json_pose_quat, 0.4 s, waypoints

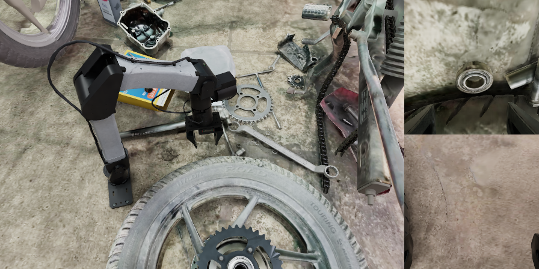R 273 -449 309, 49 -2 -87, -2 -100 1, 98. L 290 410 85, 2 -30 -95, 99 -12 6, 61. Camera 184 6 779, 12 53 -84, 97 -24 -1
{"right": {"position": [0.273, -0.449, 0.309], "rotation": [0.007, 0.967, -0.011, 0.256], "gripper": 0.098}, "left": {"position": [0.290, 0.410, 0.085], "rotation": [0.120, 0.742, 0.653, -0.093], "gripper": 0.061}}

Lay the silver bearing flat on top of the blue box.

{"right": {"rotation": [0.007, 0.966, -0.011, 0.256]}, "left": {"position": [0.294, 0.391, 0.083], "rotation": [0.152, 0.747, 0.641, -0.095]}}
